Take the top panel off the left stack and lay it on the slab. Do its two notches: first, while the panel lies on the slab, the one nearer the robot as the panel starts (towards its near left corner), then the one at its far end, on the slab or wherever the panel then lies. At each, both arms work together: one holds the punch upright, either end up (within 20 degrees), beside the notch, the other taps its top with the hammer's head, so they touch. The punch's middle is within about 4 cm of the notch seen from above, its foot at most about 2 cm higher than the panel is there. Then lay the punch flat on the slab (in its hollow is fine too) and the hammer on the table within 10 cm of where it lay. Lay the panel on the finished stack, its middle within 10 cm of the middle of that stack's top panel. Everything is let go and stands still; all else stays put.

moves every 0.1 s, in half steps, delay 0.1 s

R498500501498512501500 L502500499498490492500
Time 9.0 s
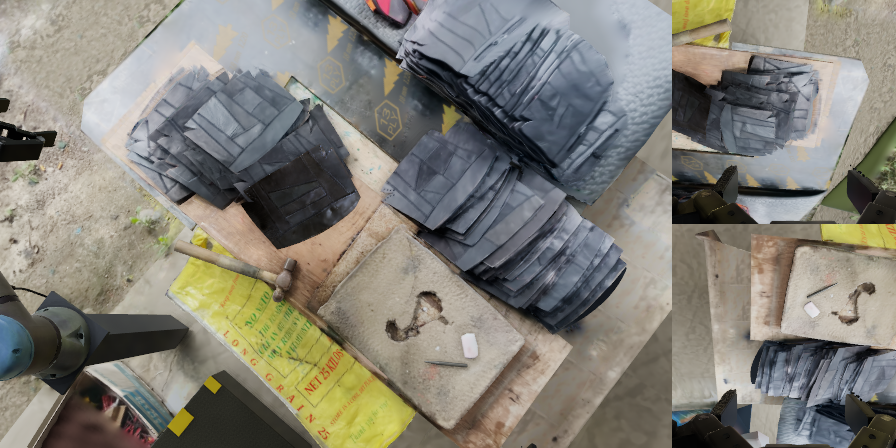C580 R571677196527587541417500556087 L384678315528587540417501556088

R499500503496526504500 L504500500496480484500
R499500503496530504500 L506500499496478479500
R502500504496530504500 L504498500496478479500
R499498503496530504500 L504498498496476479500
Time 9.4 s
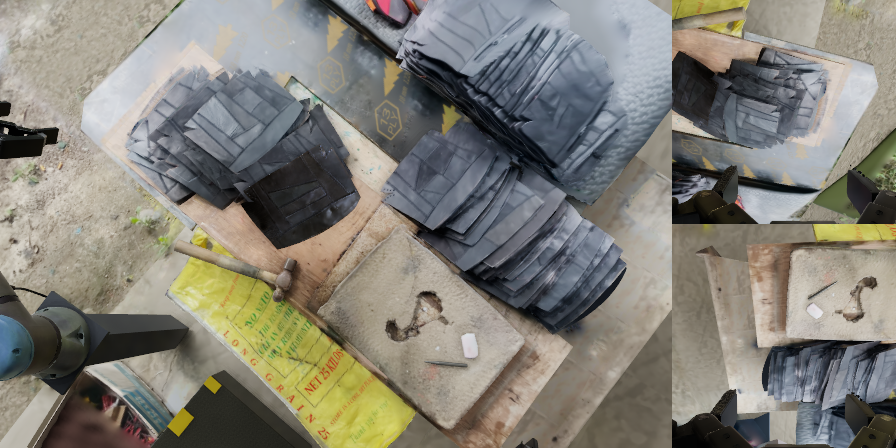C580 R571677196531589535426499567087 L385678315532585541412510547088

R500498504496528504500 L504498498495478482500
R499496503496528504500 L505500497495478482500
R500496504495530503500 L506500499495476480500
R499496503495530503500 L504500500496476479500
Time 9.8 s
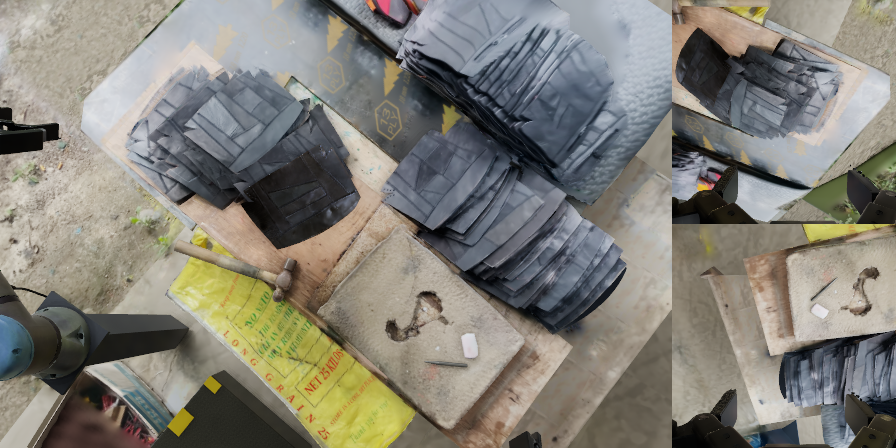C580 R571677196533591526440499580087 L386678315536582544408522534088

R501498502496516502500 L503498501499488489500
hold
hold
hold
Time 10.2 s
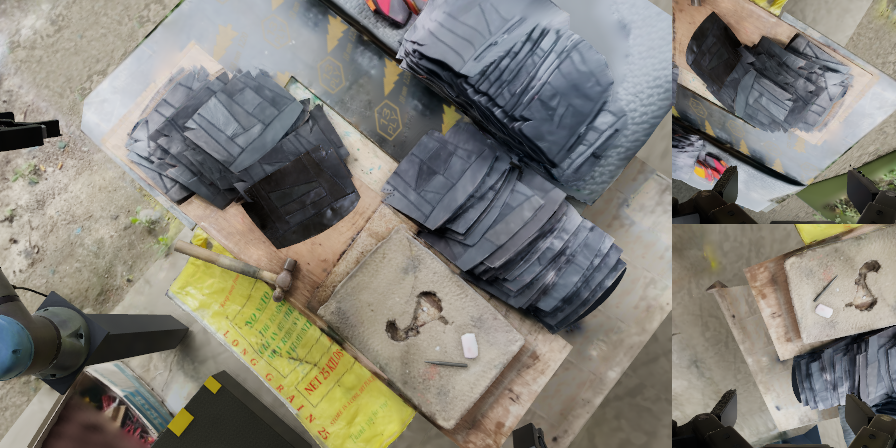C580 R570677197535592521448500585087 L386678315538580546408528526088

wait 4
R503506505501502502500
R510528515500506504500
R517560529499514507500
R522598543496520511500
R521626555497526513500
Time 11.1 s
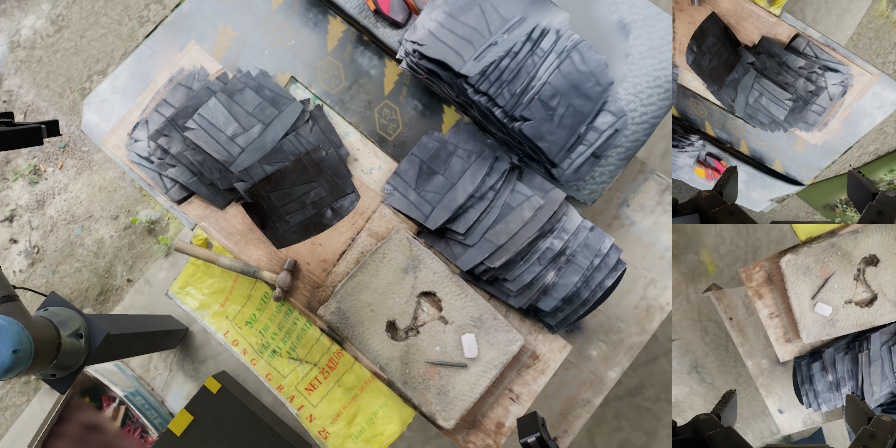C580 R573683200533592519452499588087 L386678315538580546408528526088

R514650563496530513500
R501670564493534513500
R485684564490536512500
R470690556491538509500
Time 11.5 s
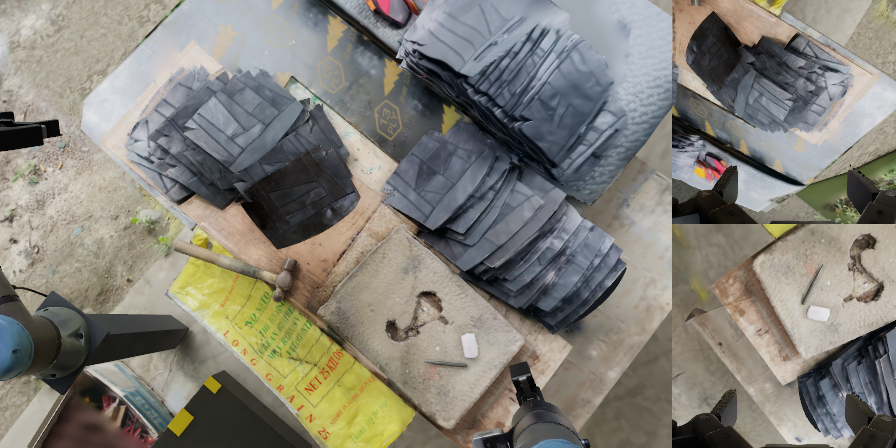C580 R575710212529595510471499596087 L386678315538580546408528526088

R453688544491538504500
R444680531490536503500
R437664518490532498500
R438642506492526497500
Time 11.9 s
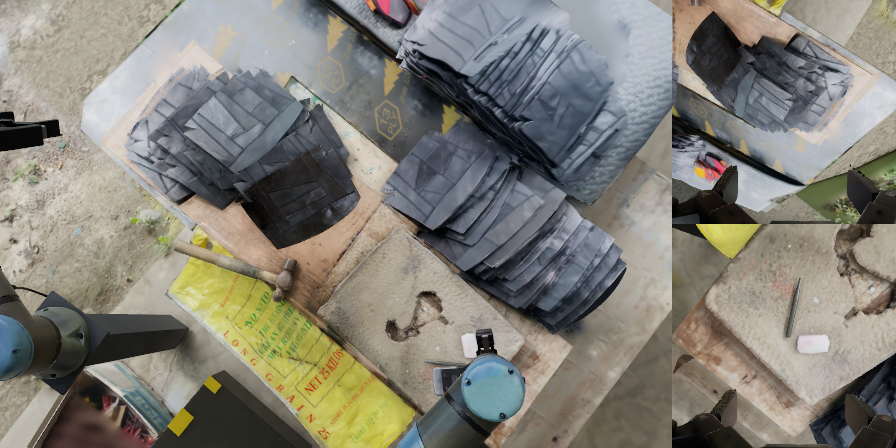C580 R567743220527596498494504600087 L386678315538580546408528526088

R443618497494522496500
R455586491494516496500
R470554493496512497500
R484526495
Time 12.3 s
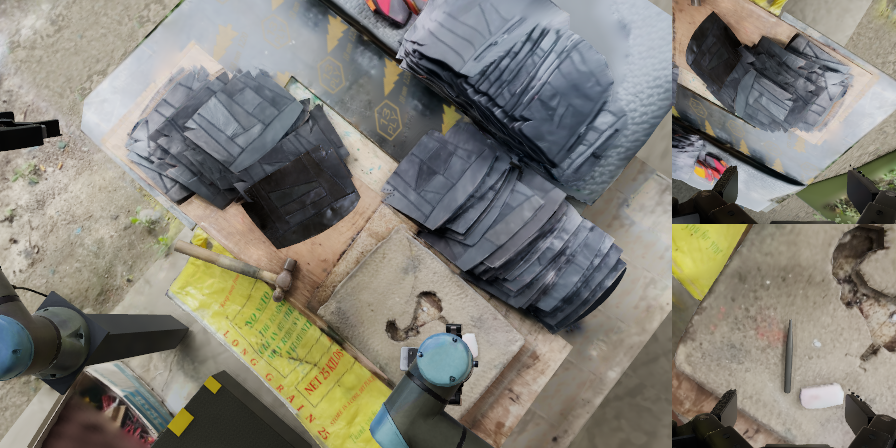C580 R558763220529595491507508599087 L386678315538580546408528526088

R494510496
R496504496
R496504496
R496504497
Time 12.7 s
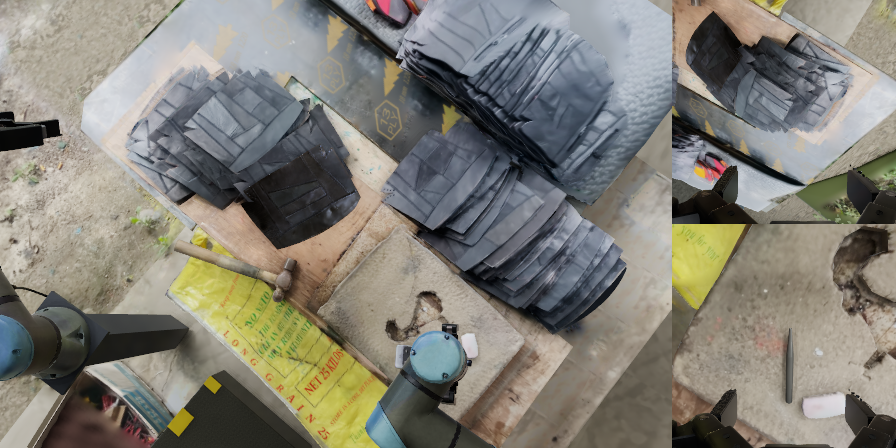C580 R557765220529595490509508599087 L386678315538580546408528526088

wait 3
L505506502
L523518511497496499500
L549538522496494497500
L576562531496490496500
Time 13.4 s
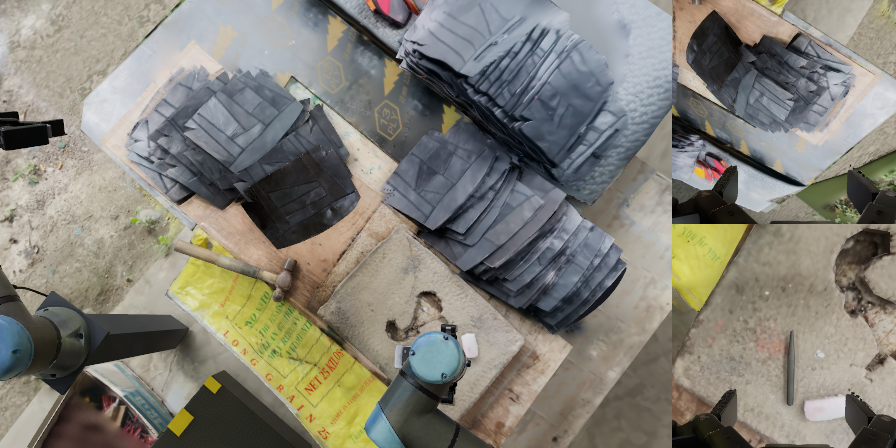C580 R557765220529595490509508599087 L389680316538581546408529525088

L597582532497488495500
L613602528496484493500
L624618520496482493500
L629634507496482491500
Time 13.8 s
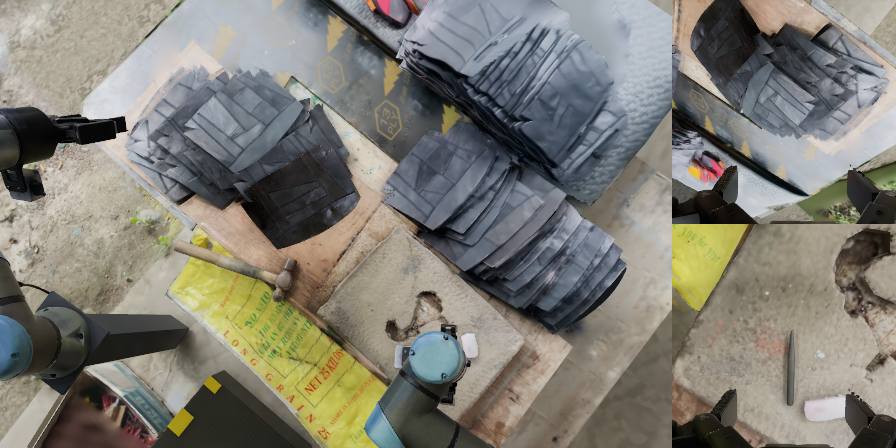C580 R557765220529595490509508599087 L407695322537580547407533517088

L626644492496482491500
L618650476496480488500
L606650462497480486500
L589646451499480485500
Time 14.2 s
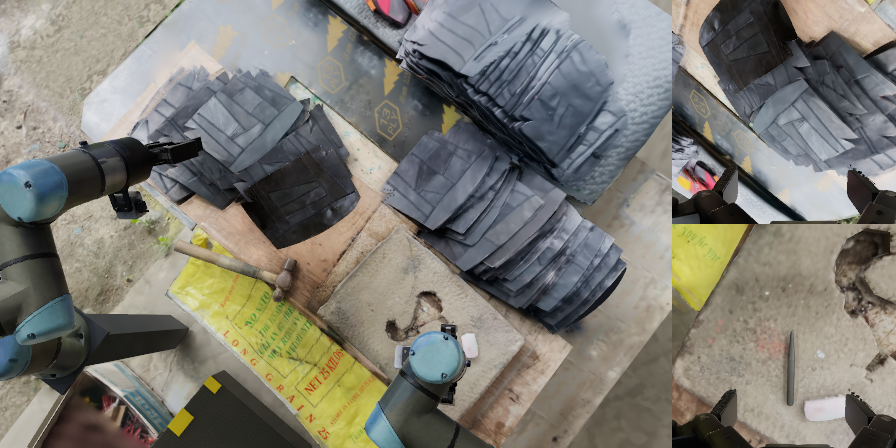C580 R557765220529595490509508599087 L430721320536579550408539505088

L570638443499482485500
L552626438498482483500
L536612437500484482500
L520596441500486482500
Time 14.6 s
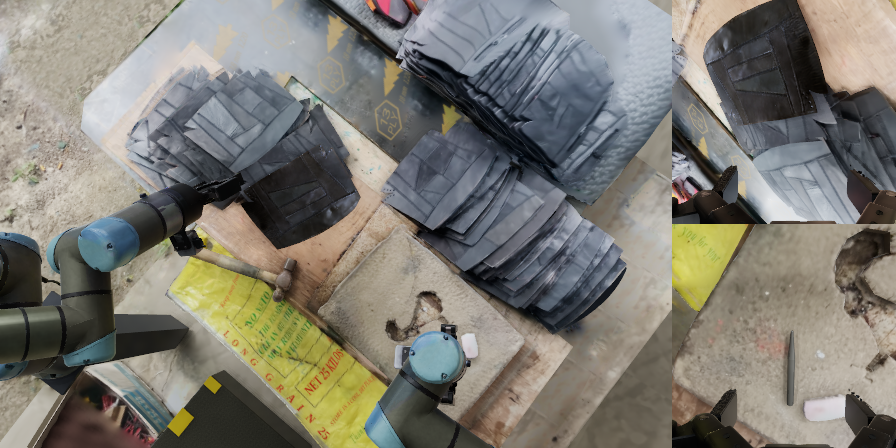C580 R557765220529595490509508599087 L443746309538575554413549494088

L509578446501488484500
L502560454499490485500
L498546465498492487500
L496532475499494489500
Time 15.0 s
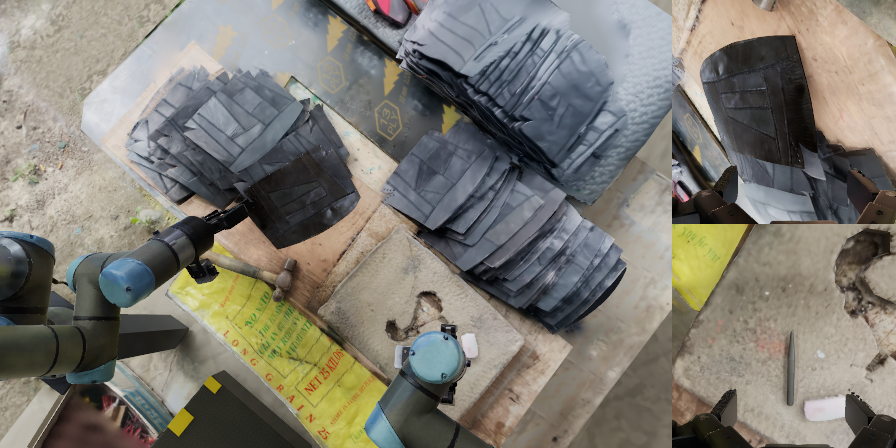C580 R557765220529595490509508599087 L445760300542571557419557488088

L495518487499496494500
L496508493
L497502499
hold
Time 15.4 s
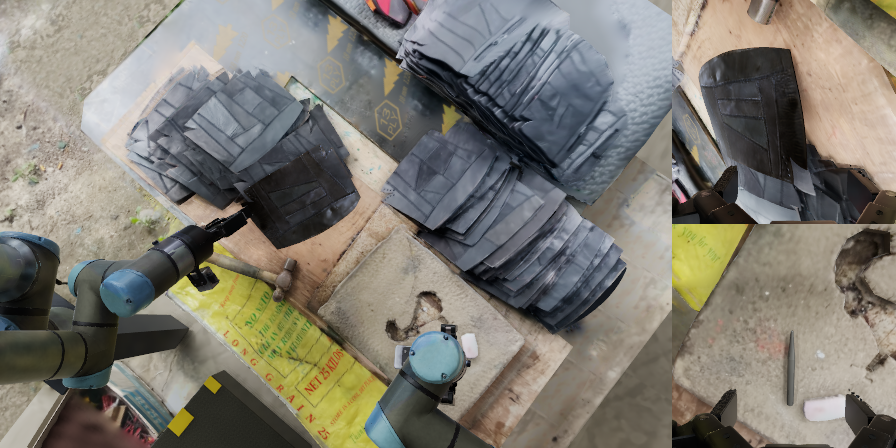C580 R557765220529595490509508599087 L444763297543570557422560486088

hold
hold
R502506499500500500460 L500512500504502494460
R503514501499500498460 L503522501507506487460
R504520500499500498460 L503532501510508484460
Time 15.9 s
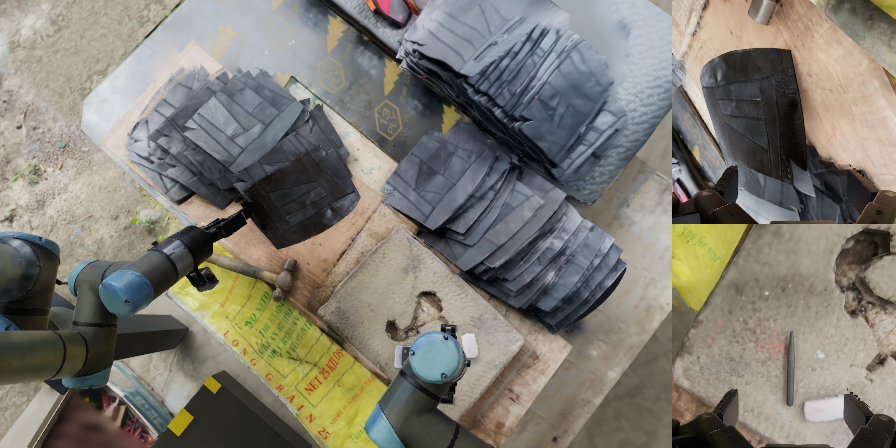C580 R557765220529595490509508599078 L444764297545568558423562487079

R504522500499500498460 L502530499510508484462
R504522498500500500469 L502532499509506487478
R502520499499500498481 L502532499509508487485
R502520499499500498495 L505530502509506487500
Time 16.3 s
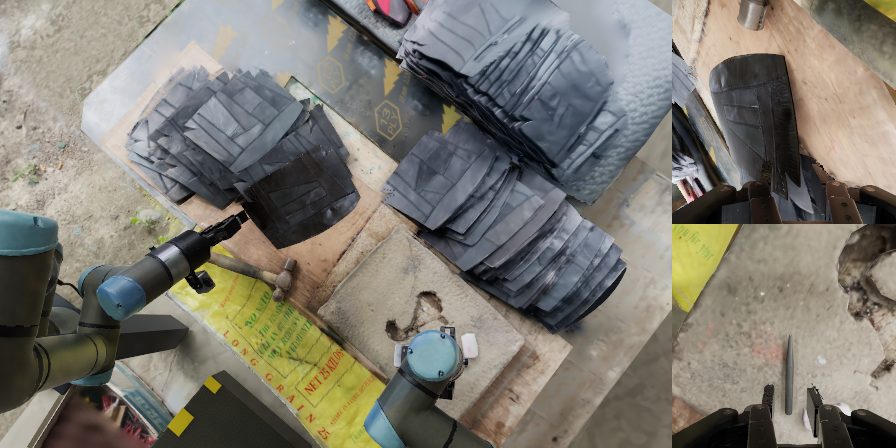C580 R558769220529595490509508599027 L445769297555559559429571494033

R502518499 L505528502509506487500
R501518497 L512522505506504490500
R501514497 L516518510504504494500
R501512497 L522510513
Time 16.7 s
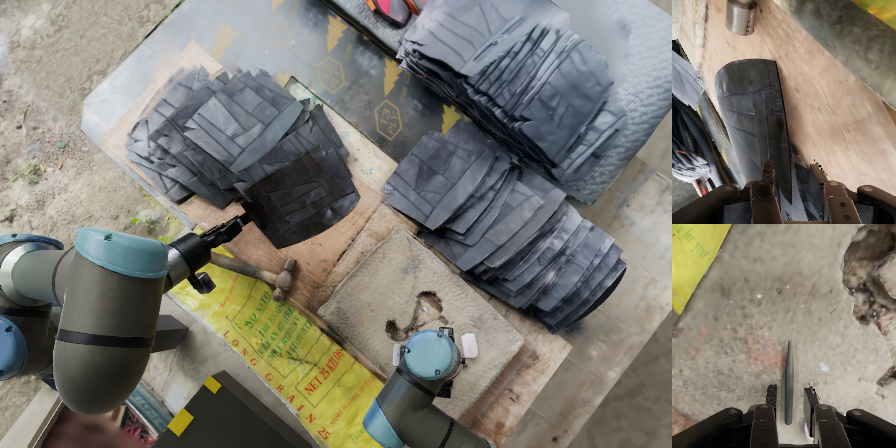C580 R558773220530595489509508599024 L446774298561552560435576500032

R502510499 L526506516
R502508499 L526504516
R502508499 L527504518
R501504497500500500475 L516502510500500500468
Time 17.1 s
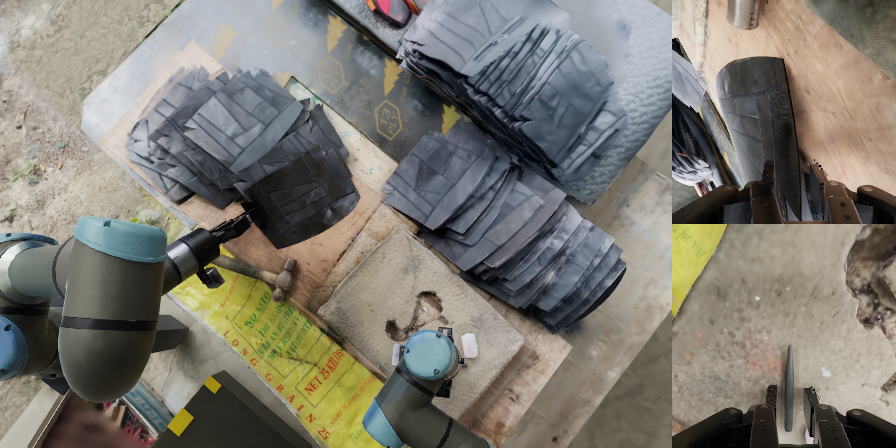C580 R558775220530595489509508599024 L451776301562552559435576501032

R501502497500500500475 L509500504500500500468
R502500499500500500478 L502498499500500500469
R503498501500500500492 L500500500500500500485
R503498501500500500492 L500500500500500500487
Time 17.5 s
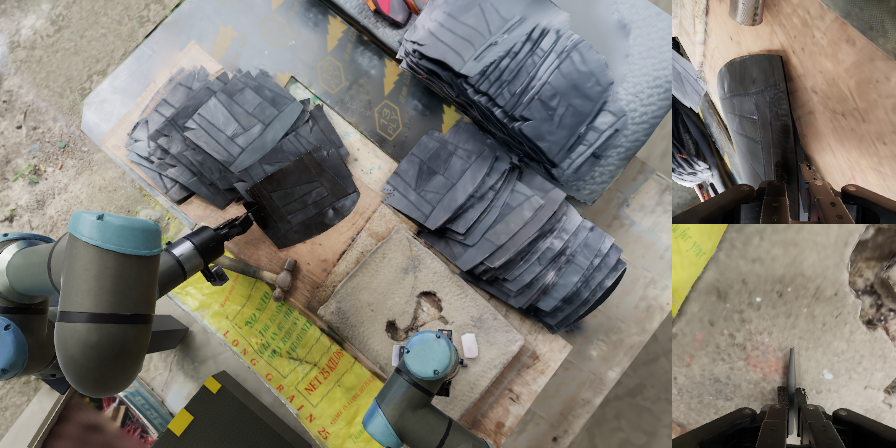C580 R558775219530595489509508599008 L452776302562552559435576501013

R501498502500500500492 L500500500500500500487
L500500500500500500487
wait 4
R500490500 L500488500503502496490
R500482500 L500476500506504490490
R500474500 L500470500507506487490
R500474500 L500472500507506487490
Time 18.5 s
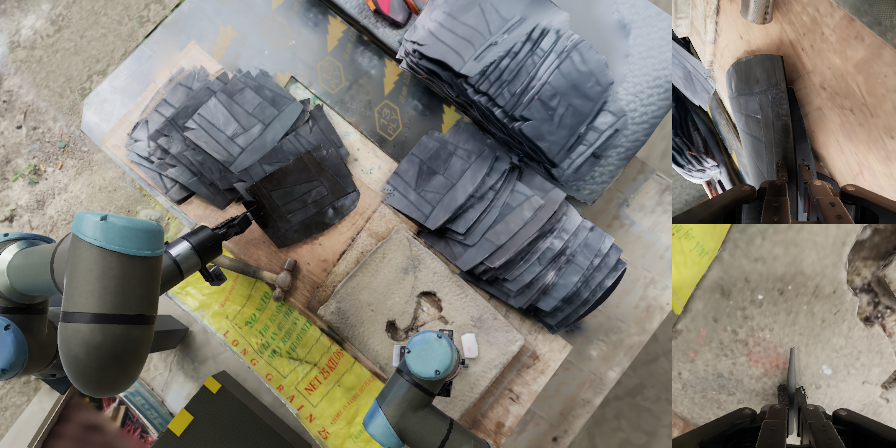C580 R558773219530595489509509599008 L453773302565548559439579503012

R500474500 L500472500504506487490
R500474500 L500470500504506485490
R500474500 L500470500499506480491
R501474502 L500470500498504479492
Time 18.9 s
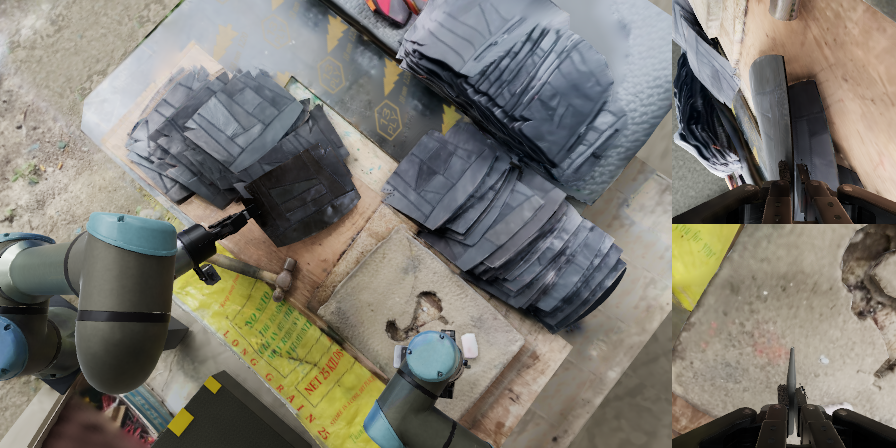C580 R558768219530595489509509599008 L453767301571540558447584508008

R501474502 L500472500496504475493
R500474500 L500470500494504474493
R500474500 L500472500493504472494
R500474500 L501470502493504472494
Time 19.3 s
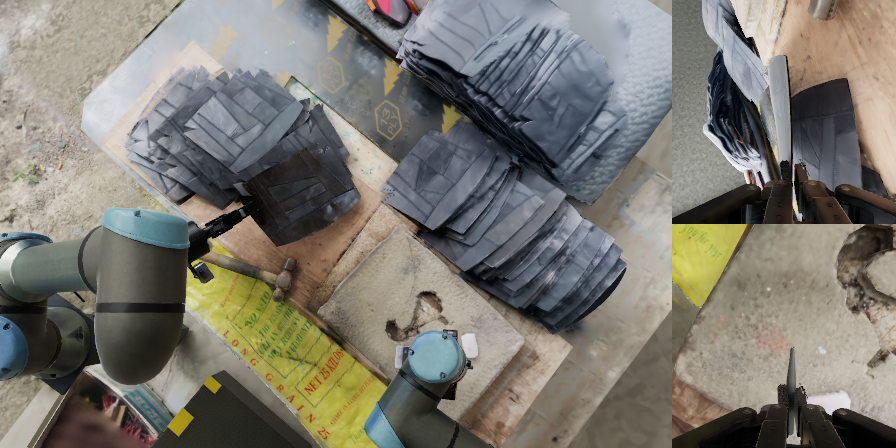C580 R558764219530595489509509599008 L453761301578529555461592507006

R501474502 L502470499494504474495
R500474500 L500468500494504474495
R500474500 L502470499493504472495
R500474500 L501470502493504472495
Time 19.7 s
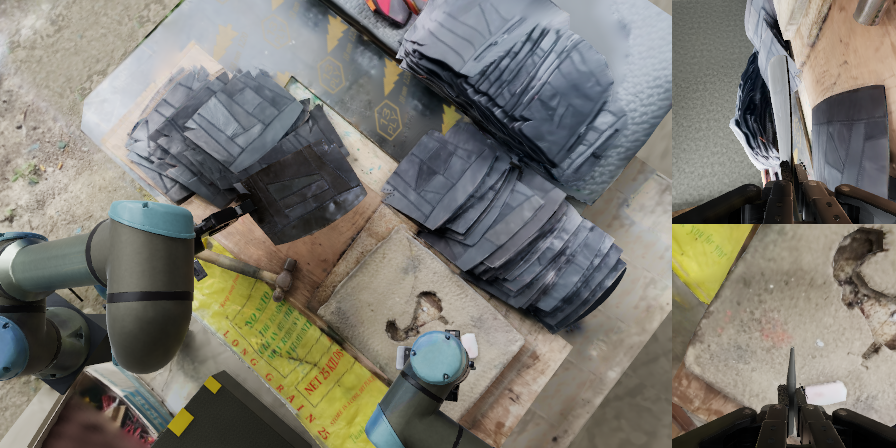C580 R558759219530595489509509599008 L453756301584517552478597503006

R500482500 L500482500495504482495
R500492500 L500492500499502494495
hold
hold
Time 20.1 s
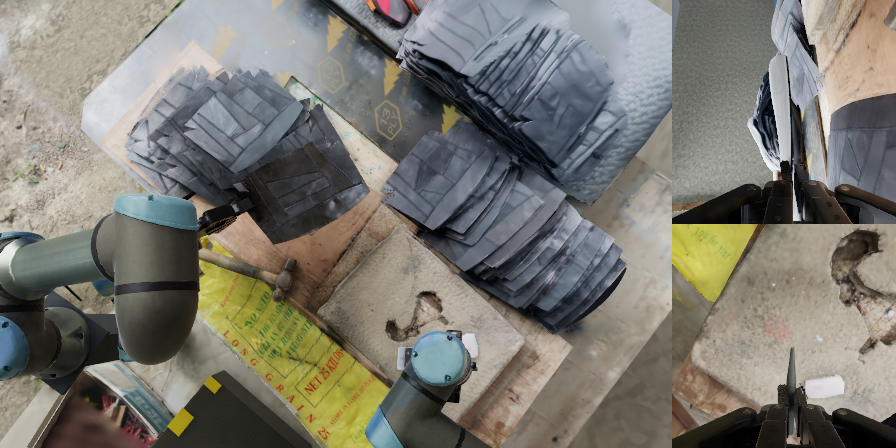C580 R558756219530595489509509599008 L453753301586510550487599501006

hold
hold
L509502496
L531508482496498502495
L565518460496498504495
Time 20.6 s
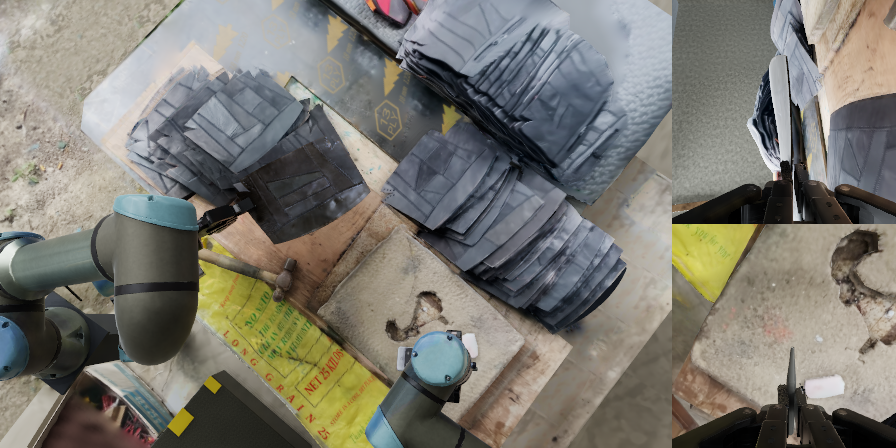C580 R558756219530595489509509599008 L454753301586511550487599501006

L595522434496496504495
L614520407496496506495
L621514376499496507495
L617502349501496506495
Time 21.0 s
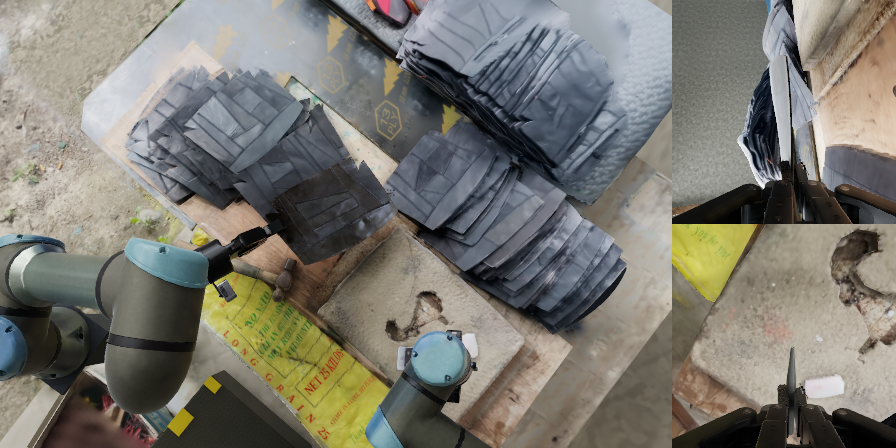C580 R558756219530595489509508599008 L471757288584515552484599498006

L604492329504496503495
L584478319506496499495
L562470321508498498495
L539464337510498497495
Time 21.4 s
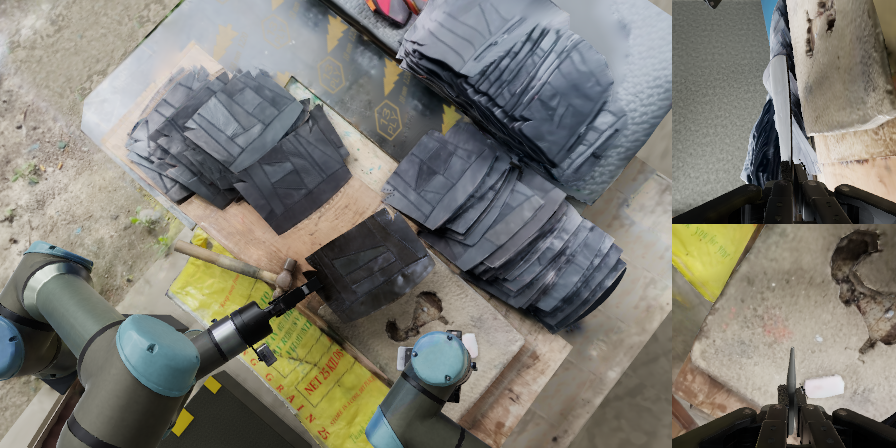C580 R558756219530595489509508599008 L490755257583515554482598501006

L521466368507500496495
L510476417
L503490465
L500498491
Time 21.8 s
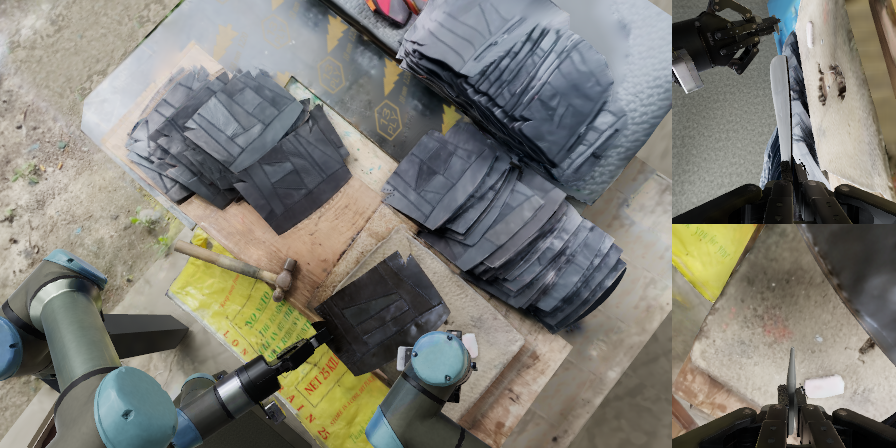C580 R558756219530595489509508599008 L494750235583511555483599505006

hold
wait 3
R500500500504502507492 L500512500499500503495
R498500501507504514492 L500524500498498505495
R500500500509506518492 L500534500496498506495
